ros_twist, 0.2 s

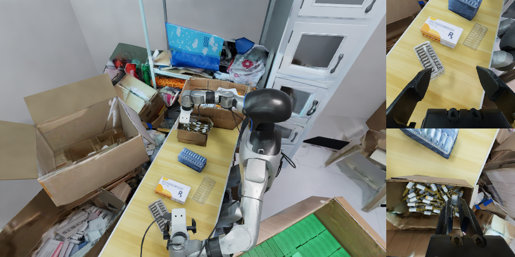R 363 -186 140, 7 13 -99, 97 21 10, 9. L 214 285 114, 24 -68 -69, -94 -35 2, 82. Camera 92 515 920, 21 -65 -74, -95 -31 0

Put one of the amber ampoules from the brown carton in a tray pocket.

right_twist: {linear: {x: -0.087, y: 0.171, z: 0.016}, angular: {x: 0.08, y: -0.04, z: 1.00}}
right_gripper: {position: 0.003}
left_twist: {linear: {x: 0.000, y: 0.000, z: 0.000}, angular: {x: 0.00, y: 0.00, z: 0.00}}
left_gripper: {position: 0.082}
